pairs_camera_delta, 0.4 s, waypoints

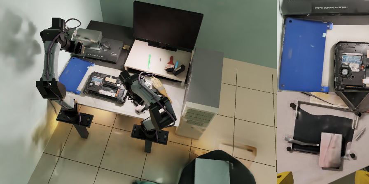R 1 40 1343, 18 34 92, 78 52 -35, 55. L -364 -239 1276, 11 5 99, 98 18 -12, 94. Camera 1284, 0 -51 -86

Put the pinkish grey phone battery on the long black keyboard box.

R: position x=-2 y=+48 z=+40 rotation rx=+4.0 ry=+4.5 rz=+4.2 grip=+1 | L: position x=+0 y=+0 z=+0
